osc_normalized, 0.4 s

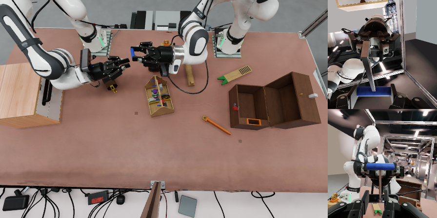R 419 -147 371, -24 96 14, 97 23 13, 30. L 408 -108 423, 20 -94 26, 96 24 13, 58. Camera 836 32 936, -32 -1 -95, -2 100 0

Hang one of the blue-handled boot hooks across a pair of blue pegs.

[-0.007, 0.057, 0.008, 0.000, 0.000, 0.000, 0.31, -0.003, -0.002, 0.000, 0.003, -0.002, -0.002, 0.61]
